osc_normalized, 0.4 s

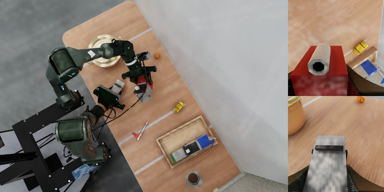R 214 83 23, 69 43 -59, 52 -85 -1, 42. L 351 30 100, 13 -62 -77, 82 -36 44, 48. Camera 213 -201 1102, 10 18 -98, 87 -49 0

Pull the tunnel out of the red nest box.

[0.001, 0.001, 0.002, 0.004, -0.001, 0.003, -0.33, 0.002, 0.000, 0.000, 0.002, -0.003, 0.002, 0.94]
